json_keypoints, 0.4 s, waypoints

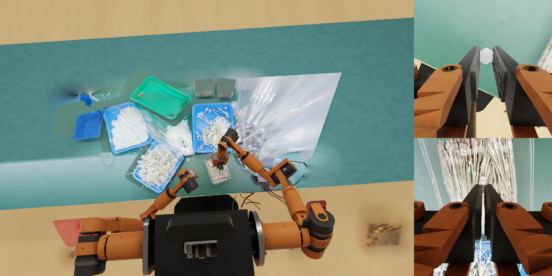R 345 -89 93, -8 5 -100, -10 99 5, 2. L 274 63 84, 3 -7 -100, 54 -84 8, 13. Camera 76 -26 1447, 31 -1 -95, -6 -100 -1
{"right": {"points": [355.5, -94.7, 212.9, 346.6, -100.3, 92.8, 344.3, -78.1, 94.0]}, "left": {"points": [270.3, 71.3, 203.2, 283.3, 49.1, 84.8, 265.5, 77.0, 82.2]}}

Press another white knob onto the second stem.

{"right": {"points": [420.9, -109.2, 252.0, 389.0, -93.8, 137.0, 394.7, -74.8, 139.7]}, "left": {"points": [318.6, 66.8, 257.6, 340.8, 25.7, 146.3, 328.5, 46.9, 139.0]}}
